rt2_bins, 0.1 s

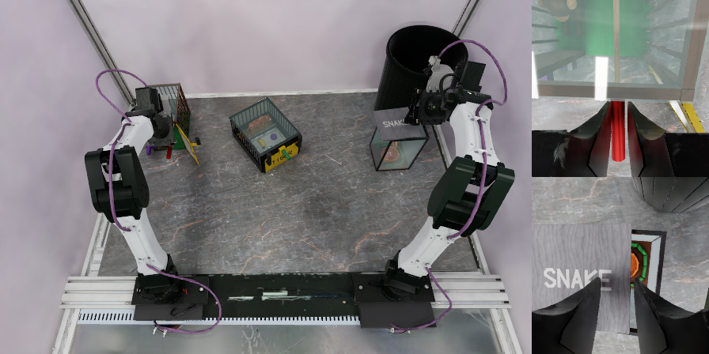R 447 -400 201, 68 19 -71, 11 -98 -15, 32. L 460 360 91, 51 6 -86, 9 -100 -2, 14. Camera -176 1 949, 50 4 -86, 0 -100 -4

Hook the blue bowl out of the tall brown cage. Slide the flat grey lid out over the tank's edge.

0 128 128 128 128 128 128 158 128 128 128 128 127 128 255
